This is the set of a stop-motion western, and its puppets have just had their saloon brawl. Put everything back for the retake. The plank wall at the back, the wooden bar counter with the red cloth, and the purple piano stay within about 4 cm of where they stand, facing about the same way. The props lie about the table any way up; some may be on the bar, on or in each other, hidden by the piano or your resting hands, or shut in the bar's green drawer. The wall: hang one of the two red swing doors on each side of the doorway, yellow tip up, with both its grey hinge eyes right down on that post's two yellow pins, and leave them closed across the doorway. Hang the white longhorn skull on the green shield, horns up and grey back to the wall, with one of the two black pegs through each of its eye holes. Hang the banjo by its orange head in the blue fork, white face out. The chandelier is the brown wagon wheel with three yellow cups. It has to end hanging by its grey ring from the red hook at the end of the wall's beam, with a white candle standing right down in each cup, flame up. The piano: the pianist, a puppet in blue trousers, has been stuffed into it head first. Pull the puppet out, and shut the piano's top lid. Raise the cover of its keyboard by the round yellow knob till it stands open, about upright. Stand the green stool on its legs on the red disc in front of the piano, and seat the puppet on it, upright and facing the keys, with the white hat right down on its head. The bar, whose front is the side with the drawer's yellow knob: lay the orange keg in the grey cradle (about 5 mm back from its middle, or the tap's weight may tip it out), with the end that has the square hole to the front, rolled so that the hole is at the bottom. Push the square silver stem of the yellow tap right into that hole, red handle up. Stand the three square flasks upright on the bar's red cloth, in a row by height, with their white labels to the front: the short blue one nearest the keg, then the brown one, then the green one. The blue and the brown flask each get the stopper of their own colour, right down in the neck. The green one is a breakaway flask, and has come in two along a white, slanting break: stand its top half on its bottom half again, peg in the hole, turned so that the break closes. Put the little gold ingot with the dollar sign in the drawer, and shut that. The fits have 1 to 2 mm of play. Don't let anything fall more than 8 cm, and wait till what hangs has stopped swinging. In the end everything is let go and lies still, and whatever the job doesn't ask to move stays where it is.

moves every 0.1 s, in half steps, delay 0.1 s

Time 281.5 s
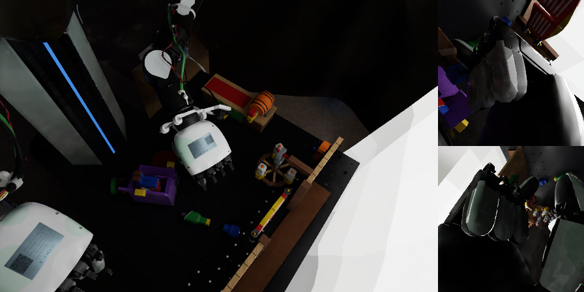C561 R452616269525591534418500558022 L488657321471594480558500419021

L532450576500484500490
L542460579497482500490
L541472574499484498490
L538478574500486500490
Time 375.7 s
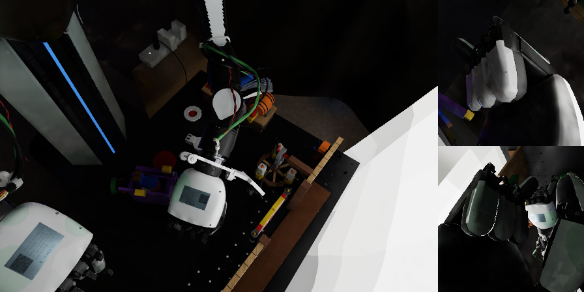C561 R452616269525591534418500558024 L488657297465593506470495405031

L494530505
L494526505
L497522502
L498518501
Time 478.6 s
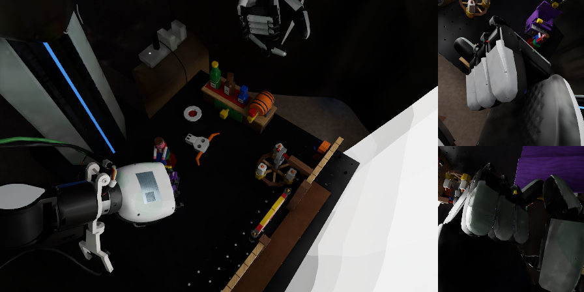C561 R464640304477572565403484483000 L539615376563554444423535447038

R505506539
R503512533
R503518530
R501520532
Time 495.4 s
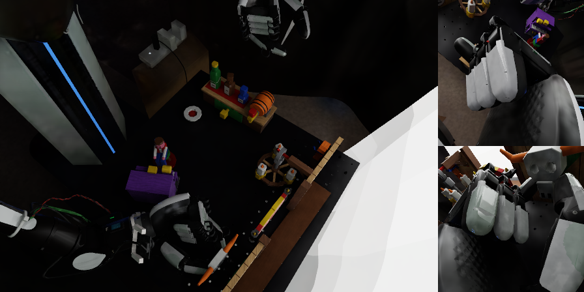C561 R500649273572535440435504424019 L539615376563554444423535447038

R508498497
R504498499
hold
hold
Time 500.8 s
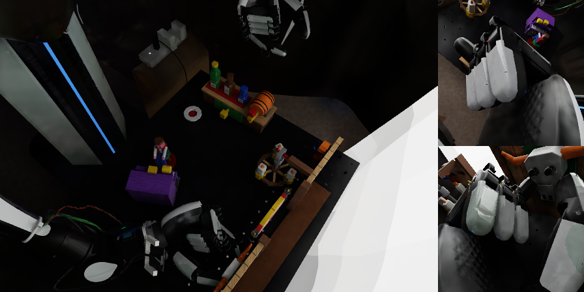C561 R506648269574533441436506423026 L539615376563554444423535447038

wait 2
R490486507
R480470510498502501500
R474450519500498503500
R472436526
R473430543501492502505
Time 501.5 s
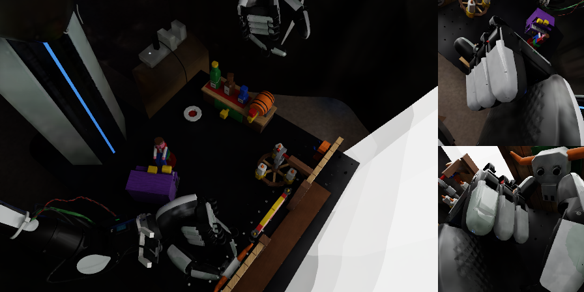C561 R504644273573535441436504423026 L539615376563554444423535447038

R473446553503490508505
R477460545502490509505
R478466547502490509509
R478468554502490509508
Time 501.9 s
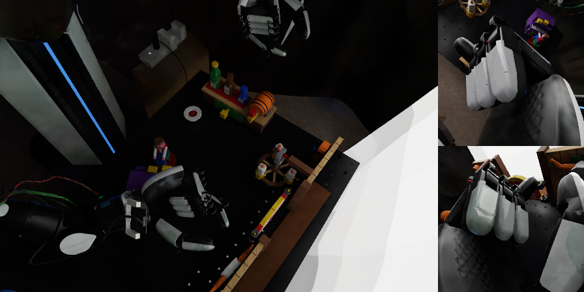C561 R500635283576539448442504419027 L539615376563554444423535447038

R477468562502488509507
R479472568503486510510
R479476568503486510509
R481478567502486509508
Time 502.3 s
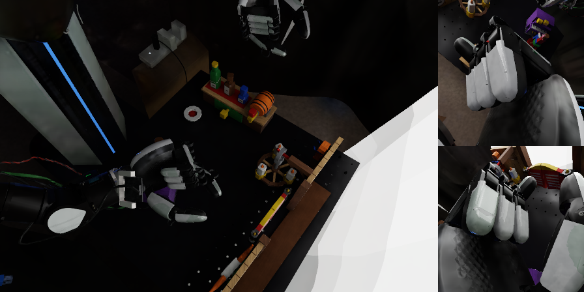C561 R497630296577545455449502414032 L539615376563554444423535447038

R480482570503486510510
R481484572501486512509
R481486572500486510508
R483490573502484509510
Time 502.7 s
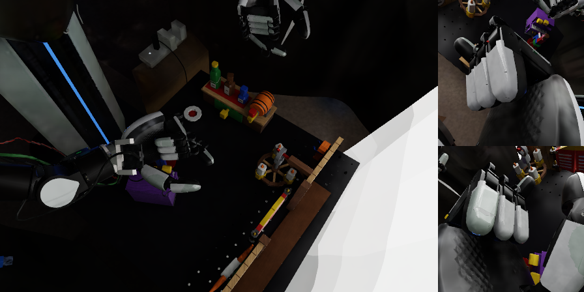C561 R493628310577552464458499409037 L539615376563554444423535447038

R483494573503484510509
R485496574503484510508
R487500575503484510510
R485504576503484510509
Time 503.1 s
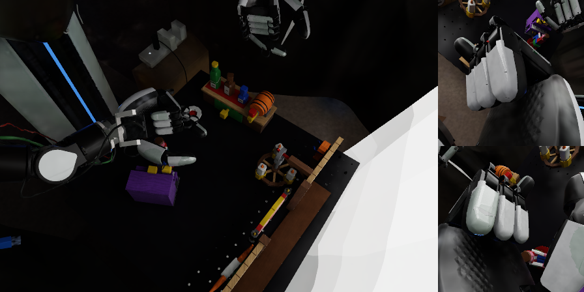C561 R490628323576559474468498405041 L539615376563554444423535447038

R486506578503484510508
R488512580504484509510
R489518581504484509509
R488524580503484510508
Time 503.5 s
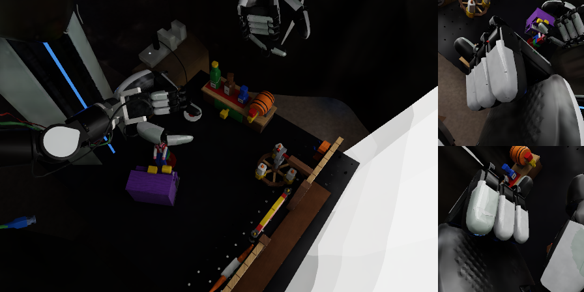C561 R488630336574565482478498403046 L539615376563554444423535447038

R486530578503484510510
R487538575504484509509
R487542572503484510508
R487552570503484510506
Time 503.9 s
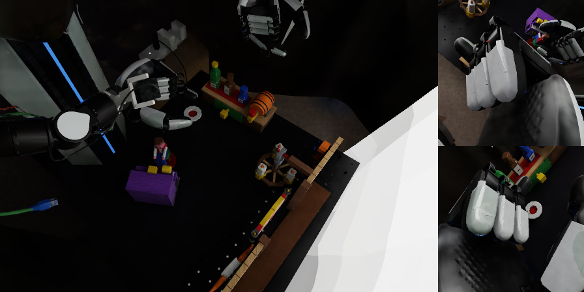C561 R485636350571570490487499401051 L539615376563554444423535447038

R490554563503486508506
R491554554504490509505
R493540540503492508505
R496534528501494504505
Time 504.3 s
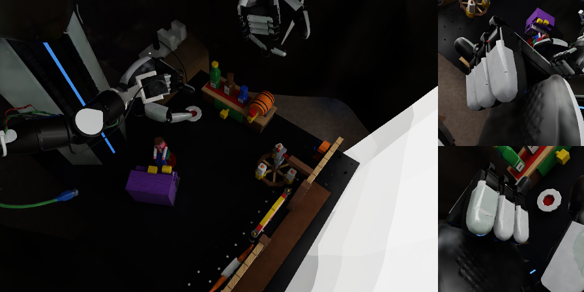C561 R484644360568573497495500400052 L539615376563554444423535447038

R497536520502496503505
R496536515502498503505
R498532514501498504505
R498526514
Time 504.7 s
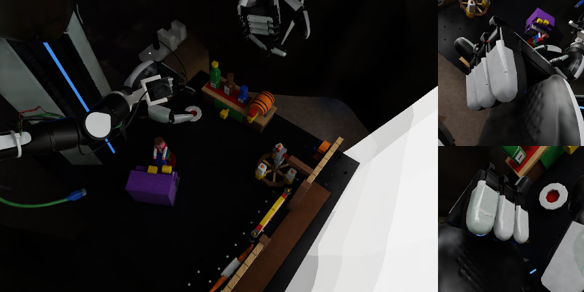C561 R484650362567574498497500400053 L539615376563554444423535447038

R498520511
R497520510501498502500
R496518508
R498518507
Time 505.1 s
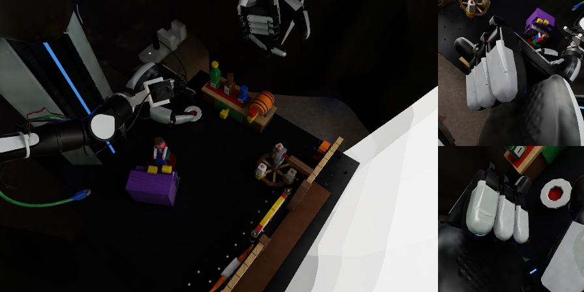C561 R484653364567575499498501400053 L539615376563554444423535447038

R498516507501498502500
R498512504
R498506501
hold
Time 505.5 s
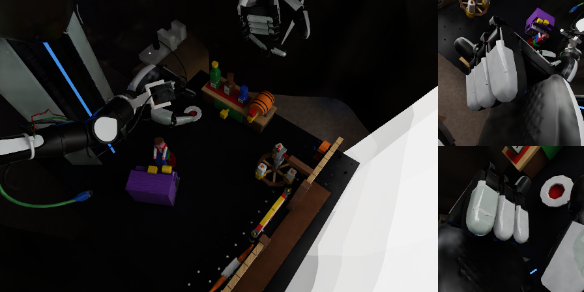C561 R484656365566575500498501400053 L539615376563554444423535447038

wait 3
R503514500500498500500
R506522498500496500500
R506526498
R506522498
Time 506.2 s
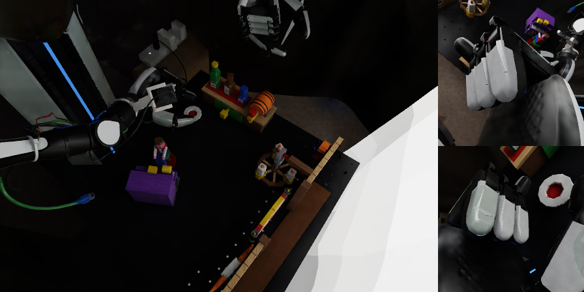C561 R484658365566575501500501400053 L539615376563554444423535447038

R504518502
R505516504
R502516503
R502514503
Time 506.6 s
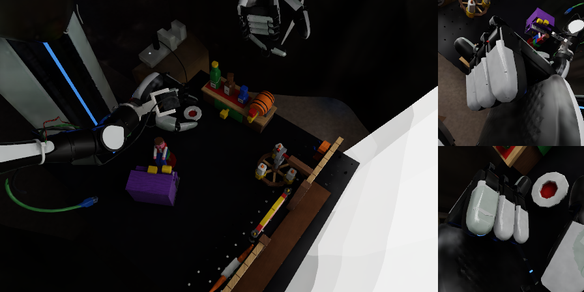C561 R485661364566575501500501400053 L539615376563554444423535447038

R502514503
R503510500
R501504502
hold
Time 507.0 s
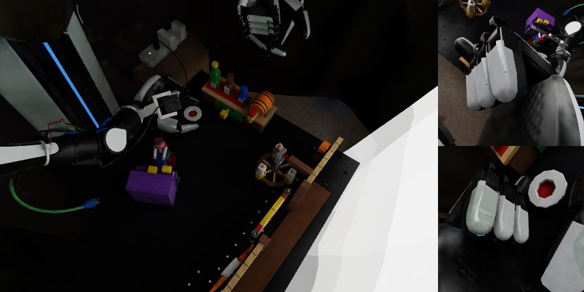C561 R485664364566575501501501400053 L539615376563554444423535447039

hold
R498500501502500499460
R500500500502500499460
R498502501501500502460
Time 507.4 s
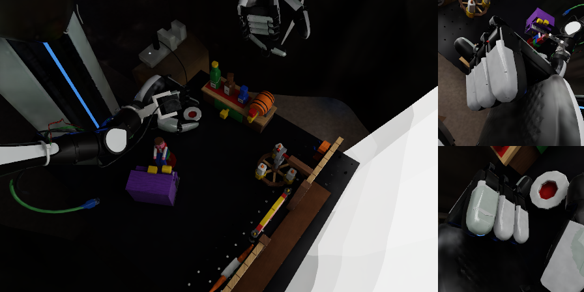C561 R485663364567575502501502400045 L539615376563554444423535447039

R500500500500500500460
R500500500500500500460
R500500500500500500460
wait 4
R500480500
R500458497
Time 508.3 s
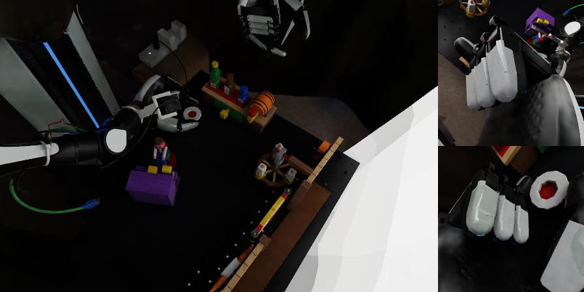C561 R485663365566575502501502400045 L539615376563554444423535447039

R502464499
R505478496
R502494496
hold
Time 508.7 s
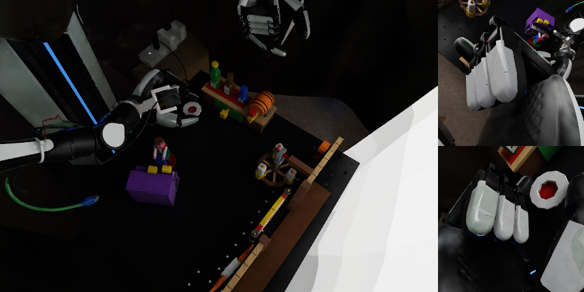C561 R486659365566575502501503400045 L539615376563554444423535447039

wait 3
R501470494508502504490
R503440490516502508490
R509434488515502504490
R513440478521504504490
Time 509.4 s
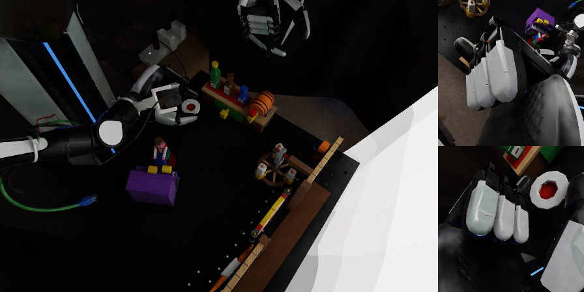C561 R486653364563578507499509400045 L539615376563554444423535447039

R514446469528508511490
R516452465532508513490
R521456462531508511490
R518466461531508511490
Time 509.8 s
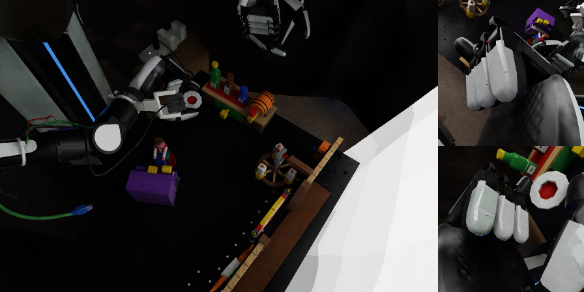C561 R487644360556580521494529404045 L539615376563554444423535447039

R518470464532508513490
R516476468532508513490
R514480469532508513490
R514484469534508515490
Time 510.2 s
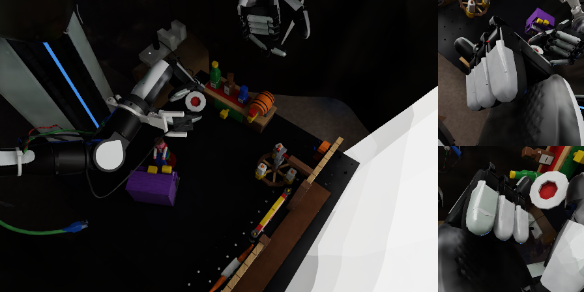C561 R490638355549579537485549414045 L539615376563554444423535447039

R514484469532508513490
R514488469532506513490
R514490472532506513490
R515490471531508514490
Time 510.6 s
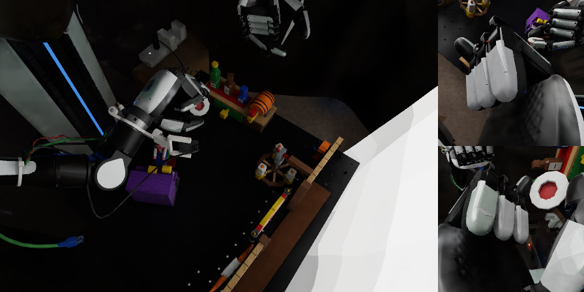C561 R493635349543573553474566429045 L539615376563554444423535447039

R514492472532506516490
R514492472534506515490
R515494471532508513490
R515496474532508513490 L488486484498500514500
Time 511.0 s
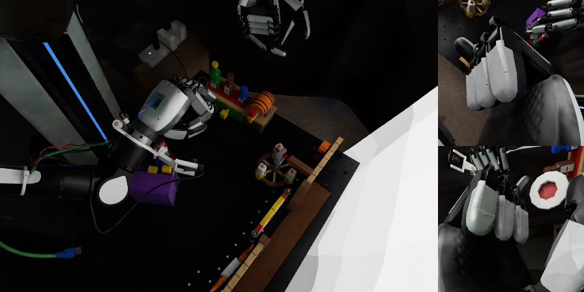C561 R495633343538564567463577448045 L539615376563554444423535447039

R514494475532506513490 L474474469496500525500
R512494476532506513490 L468466451489502531500
R514494475532508513490 L467472443485500534500
R514496475532508516490 L466490445492500536500
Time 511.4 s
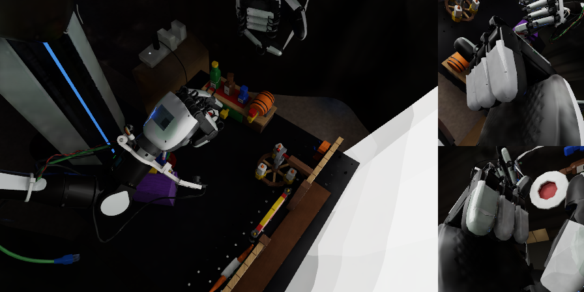C561 R498631338536550579453583469045 L536611371553563443419518444039

R514498475532506516490 L467502450495500536500
R514496475532506513490 L465506451495500536500
R515496474532508513490 L467510453497500535500
R514496475532508516490 L467514453497500535500
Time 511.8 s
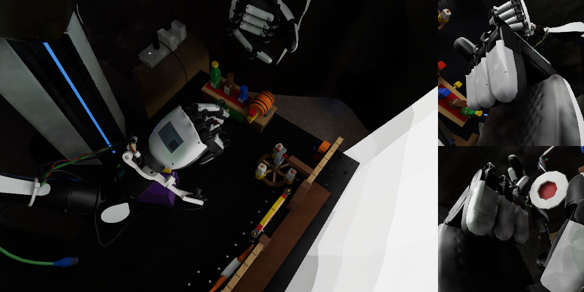C561 R500629333535531588441581495045 L529609361534572440419491443039

R514498475530508517490 L465512451496500538500
R514498475529508515490 L464516452498500537500
R514496475531506514490 L464516452498502537500
R513492478531506514490 L460518450496502538500
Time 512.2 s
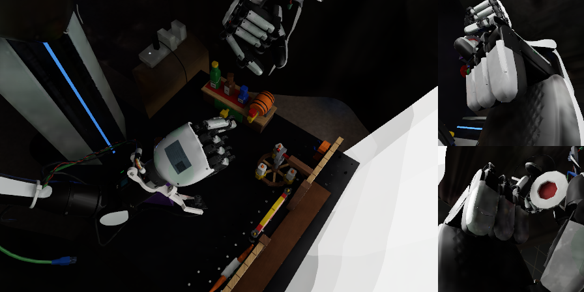C561 R502628328537517591434574513045 L524610354518575437424470442039

R515488476530508513490 L459516449495502536500
R512488476531508514490 L459520449495502536500
R512488476531506514490 L457520447496502538500
R512486479529506515490 L456522445497502535500
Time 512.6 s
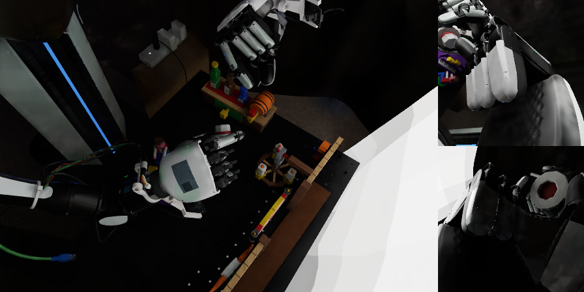C561 R505626324540500591428562532045 L518611345499574433435448444039

R512484476527506512490 L460520447496500531500
R507486482519504508490 L467516460497502522500
R504492492508502504490 L470518467498504517500
R502496499 L477516470498502514500
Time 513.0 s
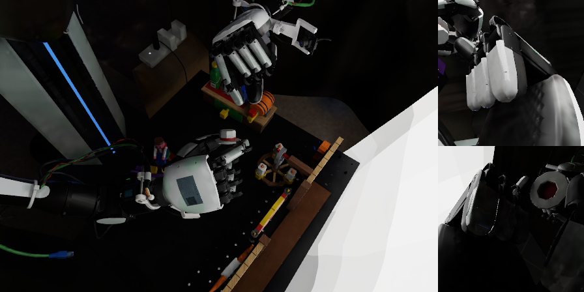C561 R507624320544489589425550543045 L513613337486571431447436445039

L482514473498502511500
L483512478499502508500
L488510481500500507500
L488508484500500507500
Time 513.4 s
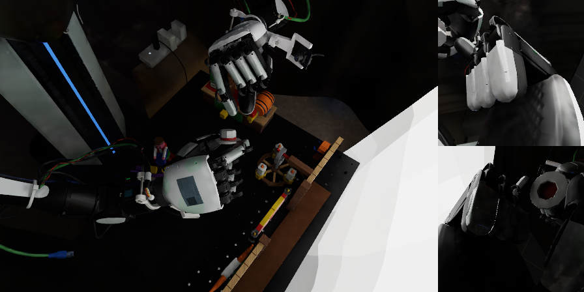C561 R507624320544489589425550543045 L510615333481569430451431446039

L490508483499500506500
L488508484499500506500
L489508486499502506500
L494506492
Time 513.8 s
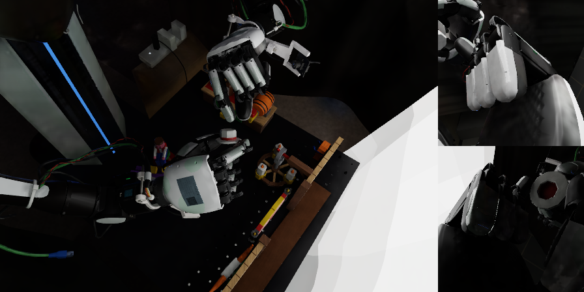C561 R507624320544488589425550543045 L509616330479568429455429446039

L496504495
hold
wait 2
L490506490500500497500
L486508481499500496500
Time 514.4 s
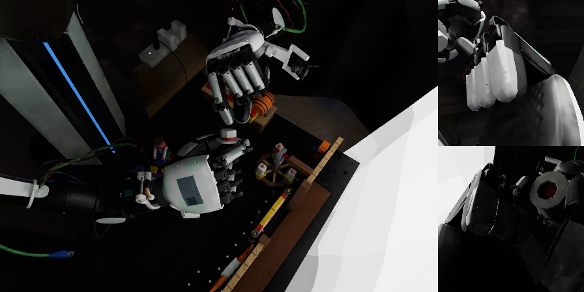C561 R507624320544488589425550543045 L508616329478567429455429446039

L483510478499500496500
L484506485
L488506487
L493508488500500497500
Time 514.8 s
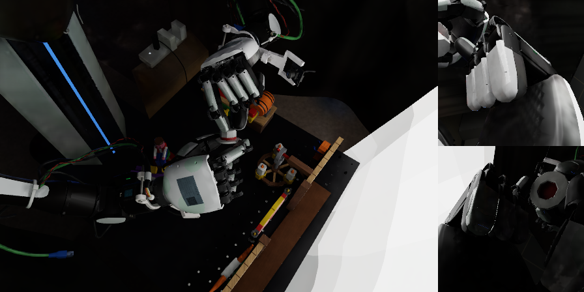C561 R507624320544488589425550543045 L506618326480567429453430447039

L492510486
L493508488
L496508488
L497510490
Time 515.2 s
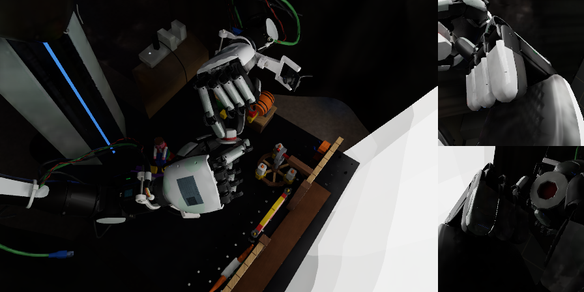C561 R507624320544488589425550543045 L505619324480568429452430447039

L498508491
L499506496
hold
hold
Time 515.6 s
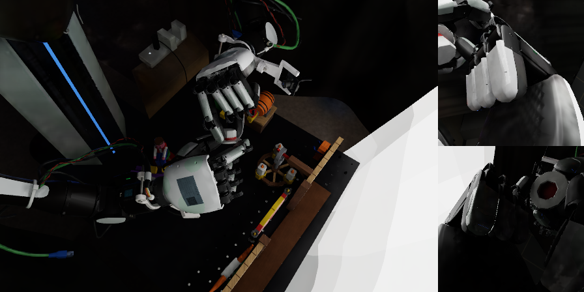C561 R507624320544488589425550543045 L505620323480568429452430446039

hold
hold
L500500500499498498460
L500500500499498498460
L497500500500500500475
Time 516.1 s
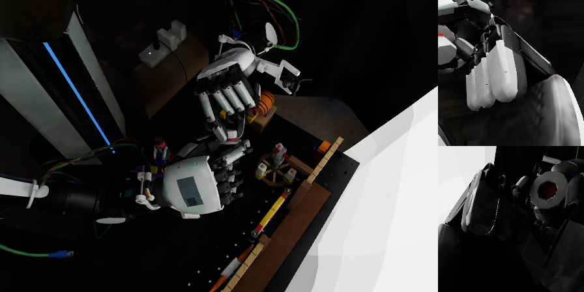C561 R507624320544488589425549544045 L505620323481568429453430446027

L498500501500502500479
L498500501500500500479
L498500501502500499479
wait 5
R500500500500500500519
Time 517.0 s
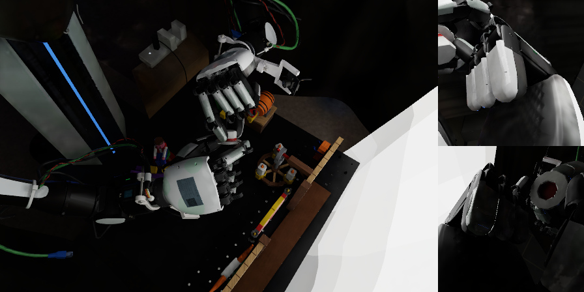C561 R507624319544488589425549544045 L505620323482568429453430446025

R500500500500500500519
R500500500500500500515
R500500497500502500509
R502502499500502500507
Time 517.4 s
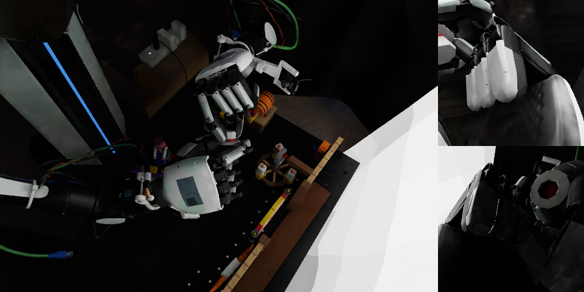C561 R507624320544488589425549544050 L505621323482568429452431446025

R500502500500500500506
R500502500500500500505
R500502497500500500505
R500502497500500503505
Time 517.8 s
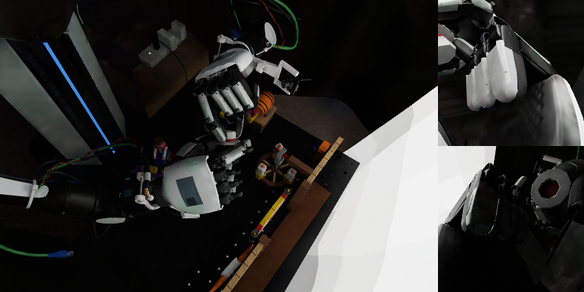C561 R507623320544488589425550544051 L505621323482568429452431446025

R500504500500500503505
R500502500500500500505
R500502500500500500505
R502504499498500501505
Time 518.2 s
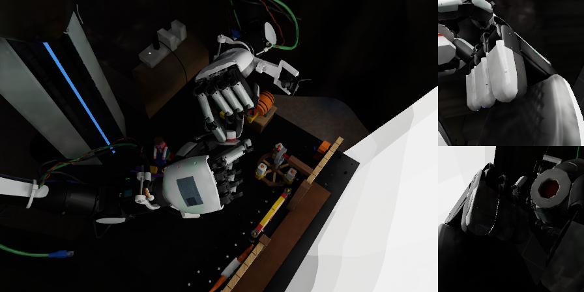C561 R507623320544488589425550544051 L505621323482568429452431446025

R500504497
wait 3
R489506476
R476508455
R468500434492504499500 L484492505509504498490
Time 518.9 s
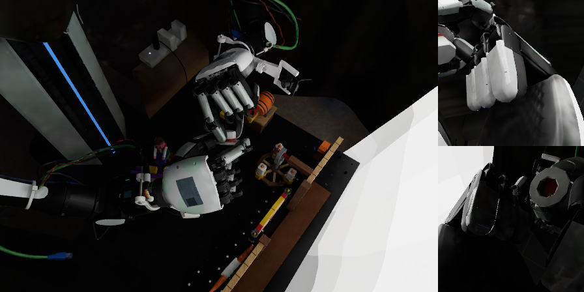C561 R506623319542487590424549543052 L505621323482568429452431446025

R462488423483506498500 L470486510519508496490
R467482437485504496500 L473478511516508495490
R467472440483502498500 L482482509514504495490
R461466442480500497500 L483494510516504495490
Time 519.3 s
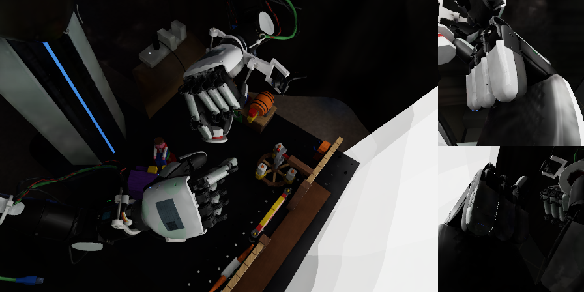C561 R500621308543493590425553540052 L499620325478576439448438441025

R457458437478500497500 L477500512518504494490
R471466449485504496500 L485496506509502496490
R467468450485502496500 L485498506512504496490
R455470451482498499500 L479506508516506495490
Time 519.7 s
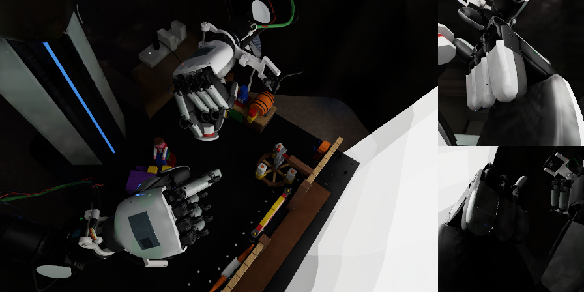C561 R493616300541503591426559532052 L495621327479583449444446437025

R449466443477498500500 L475504506517506492490
R467470450484504499500 L482498503510502497490
R463474448483504500500 L482498503510502497490
R448478451481500504500 L478506507516504495490
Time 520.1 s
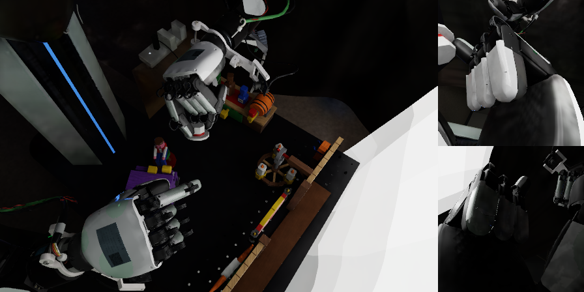C561 R485611293539513591425562523052 L491623328479589459440455433025

R439478446476500505500 L472508506518508494490
R459480453484504502500 L480500500509506496490
R457484453485504504500 L482502499509504496490
R446492455483502510500 L472508503515506496490
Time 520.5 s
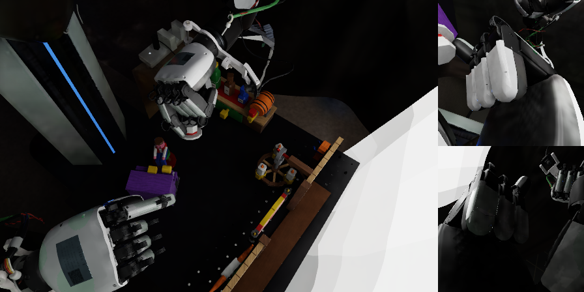C561 R476608286537525589422561515052 L487625330480593470437465431025

R435496451480500513500 L465510504516508495490
R456490458486504508500 L473502498509506496490
R456498458487506510500 L473504498509506496490
R444508459485504516500 L471510502515508496490
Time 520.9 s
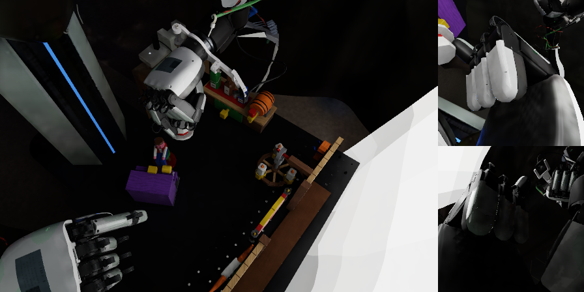C561 R466608279534537586418556508052 L482628332482597483433475430025

R433516455481502522500 L464514502518510494490
R458504464488504511500 L473506498510508497490
R463514465490504513500 L467508500510508497490
R462530473492502519500 L468514504515508496490
